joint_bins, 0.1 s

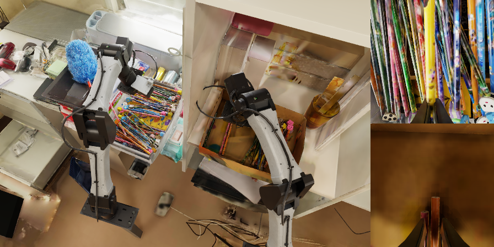R joints 36 124 140 -86 10 37, 399 -57 233, 38 7 -92, -4 -100 -9, 15. L joints 8 123 132 -89 14 109, 440 333 194, 19 -21 -96, -95 18 -23, 6. Camera -97 -2 962, 50 13 -86, 28 -96 2

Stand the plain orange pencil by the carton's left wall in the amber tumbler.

128 128 133 132 126 129 43 128 128 128 128 128 128 0
